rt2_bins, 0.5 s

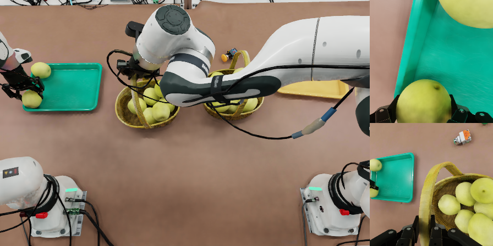R 363 199 278, 19 44 -88, 5 -90 -44, 20. L 401 700 39, -34 -1 -94, 32 -94 -11, 71. Camera -53 20 938, 35 1 -94, -1 -100 -1

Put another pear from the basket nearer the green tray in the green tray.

0 128 128 128 128 128 128 255 128 128 128 128 128 128 0
